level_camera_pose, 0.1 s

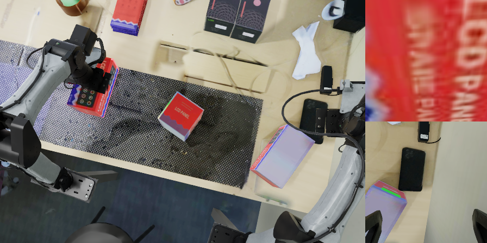R 420 773 122, 31 92 25, 95 -30 -7, 98. L -290 953 270, 0 100 -4, 96 -1 -28, 90. Camera 1035, 0 99 15, 100 0 0
R605693280531592525595470493098 L427738317500600496596499472090

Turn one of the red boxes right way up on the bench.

L428737317500600499596500471079
